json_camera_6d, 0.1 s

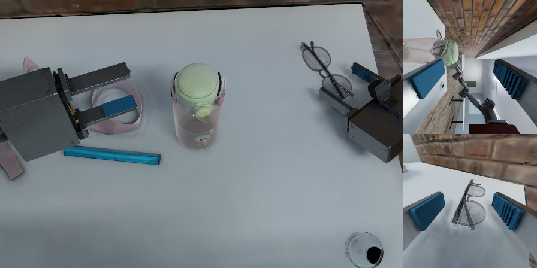R 258 -94 978, -59 -54 60, 78 -57 26, 73. L -110 -62 749, 93 -32 16, 0 -45 -89, 74. Camera 870, 0 -44 -90
{"right": {"position": [0.258, -0.094, 0.978], "rotation": [-0.194, -0.621, -0.759, 0.782, -0.565, 0.263], "gripper": 0.073}, "left": {"position": [-0.110, -0.062, 0.749], "rotation": [-0.363, -0.833, 0.419, 0.000, -0.449, -0.893], "gripper": 0.074}}

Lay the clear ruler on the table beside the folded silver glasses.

{"right": {"position": [0.260, -0.092, 0.941], "rotation": [-0.196, -0.623, -0.758, 0.780, -0.567, 0.264], "gripper": 0.074}, "left": {"position": [-0.110, -0.062, 0.749], "rotation": [-0.363, -0.833, 0.419, 0.000, -0.450, -0.893], "gripper": 0.074}}
